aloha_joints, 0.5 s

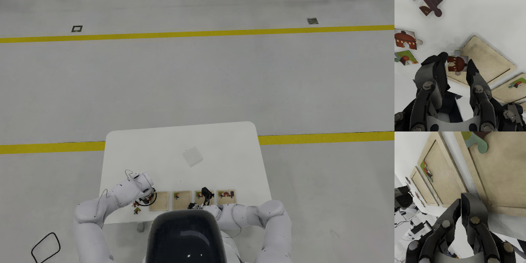R joints -40 -66 -26 -77 71 1 -18, 358 13 12, 41 55 -73, -44 -58 -69, 0. L joints 25 -60 20 -65 -58 49 -18, 421 236 39, 0 3 -100, 56 -83 -3, 24. Camera 27 -28 1445, 50 -2 -87, -7 -100 -1
[0.440, -1.050, 0.354, -1.135, -1.009, 0.859, -0.310, 0.21, -0.701, -1.149, -0.446, -1.348, 1.235, 0.015, -0.316, 0.00]

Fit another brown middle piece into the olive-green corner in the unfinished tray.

[0.657, -1.449, -0.063, -0.844, -2.151, 0.805, 0.910, 0.18, -0.701, -1.149, -0.446, -1.348, 1.235, 0.015, -0.316, 0.00]
